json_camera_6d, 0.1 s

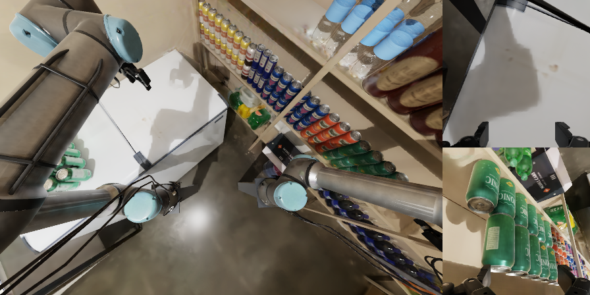R 850 290 513, -10 -68 73, -100 8 -5, 82. L -357 -280 554, -3 26 97, -89 -44 9, 79. Camera 757, 2 -26 -97
{"right": {"position": [0.850, 0.290, 0.513], "rotation": [0.026, 0.730, 0.683, -0.995, 0.084, -0.053], "gripper": 0.082}, "left": {"position": [-0.357, -0.280, 0.554], "rotation": [-0.445, 0.861, -0.246, -0.895, -0.437, 0.092], "gripper": 0.079}}

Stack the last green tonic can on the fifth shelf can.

{"right": {"position": [0.843, 0.297, 0.507], "rotation": [0.030, 0.731, 0.682, -0.995, 0.085, -0.047], "gripper": 0.082}, "left": {"position": [-0.357, -0.279, 0.554], "rotation": [-0.445, 0.861, -0.245, -0.895, -0.437, 0.091], "gripper": 0.080}}
